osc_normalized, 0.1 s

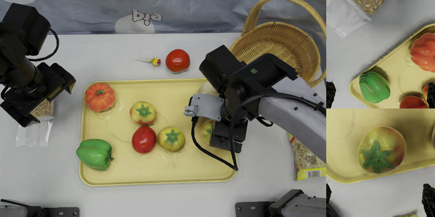R 208 -167 117, -5 -3 -100, 96 -29 -4, 93. L 262 237 162, -4 0 -100, 74 -67 -3, 93. Camera 55 -7 721, 32 -2 -95, -3 -100 1

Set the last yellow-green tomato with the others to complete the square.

[-0.002, 0.000, 0.000, -0.006, 0.000, 0.001, -1.00, 0.003, 0.024, 0.000, 0.000, 0.000, 0.000, -0.99]
